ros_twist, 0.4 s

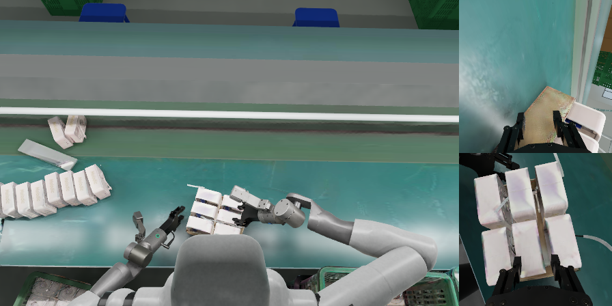R 308 -48 164, 20 56 -80, 92 -39 -4, 41. L 339 171 49, 71 -43 -56, 55 -15 82, 40. Camera 22 1 1258, 44 -1 -90, 1 -100 2

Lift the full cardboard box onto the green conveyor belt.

right_twist: {linear: {x: 0.033, y: -0.039, z: 0.006}, angular: {x: 0.88, y: 0.06, z: -1.15}}
right_gripper: {position: 0.040}
left_twist: {linear: {x: 0.000, y: 0.000, z: 0.000}, angular: {x: 0.00, y: 0.00, z: 0.00}}
left_gripper: {position: 0.040}
